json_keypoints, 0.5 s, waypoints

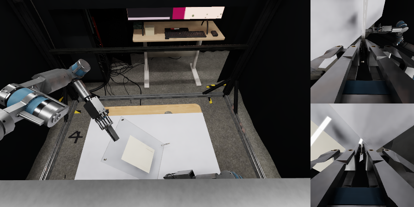R 225 -15 35, 12 70 -70, -81 -35 -48, 6. L 388 194 215, -59 -55 -59, -12 -66 74, 6. Base. Camera 51 1 874, 64 0 -77, -1 -100 0
{"right": {"points": [211.5, -98.6, 119.0, 235.9, -10.0, 40.8, 214.8, -19.0, 28.3]}, "left": {"points": [459.7, 259.6, 285.9, 386.8, 185.2, 225.0, 389.9, 202.6, 205.7]}, "base": [0.0, 0.0, 0.000]}

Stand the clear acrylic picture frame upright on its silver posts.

{"right": {"points": [206.5, -122.3, 106.9, 231.0, -19.5, 49.3, 215.4, -24.1, 37.7]}, "left": {"points": [447.7, 187.9, 356.6, 376.9, 131.3, 277.3, 379.7, 147.5, 265.8]}, "base": [0.0, -0.1, -0.002]}
